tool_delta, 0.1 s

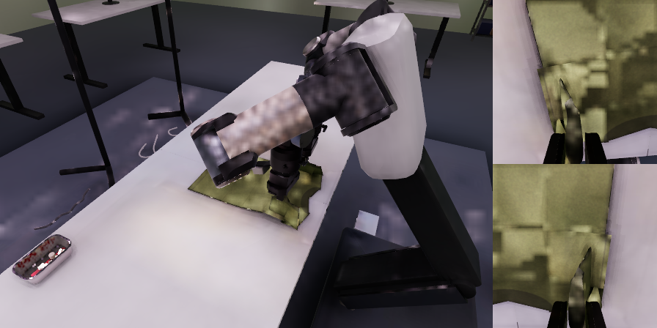R 208 673 897, 0 100 0, 43 0 90, 12. L 114 674 707, 0 100 0, 54 0 84, 13. Camera 755, 0 61 79, 100 0 0

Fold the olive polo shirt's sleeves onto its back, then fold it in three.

R501497501500500500516 L502505500499501500514
